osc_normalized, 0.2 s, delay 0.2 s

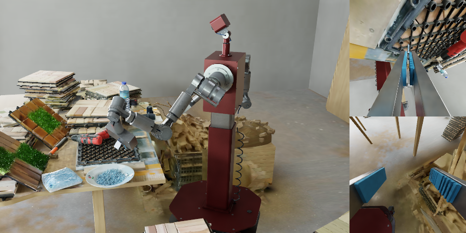R 392 -378 -54, 72 -1 -70, -2 -100 -2, 74. L 343 513 97, 14 -65 -75, 92 -20 34, 4. Base. Camera -431 2032 868, 31 -89 -34, -94 -33 0

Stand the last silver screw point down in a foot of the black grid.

[0.000, 0.000, 0.000, 0.000, 0.000, 0.000, -1.00, -0.004, -0.166, -0.009, -0.207, 0.202, 0.226, 1.00, 0.000, 0.000, 0.000]
